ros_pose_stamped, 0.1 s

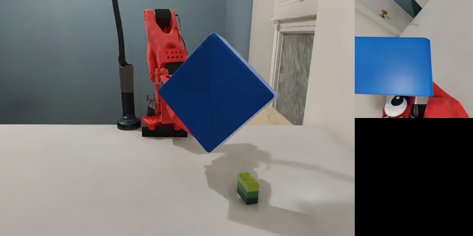R 221 82 93, 87 31 -38, -8 -67 -74, 3. Camera 574 54 215, -95 -5 -30, -5 100 -1
pose: {position: {x: 0.2214, y: 0.0822, z: 0.0929}, orientation: {x: -0.796, y: 0.238, z: -0.448, w: 0.330}}
gripper: {position: 0.0027}

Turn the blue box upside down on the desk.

pose: {position: {x: 0.2272, y: 0.0553, z: 0.0856}, orientation: {x: -0.802, y: 0.213, z: -0.486, w: 0.274}}
gripper: {position: 0.0000}
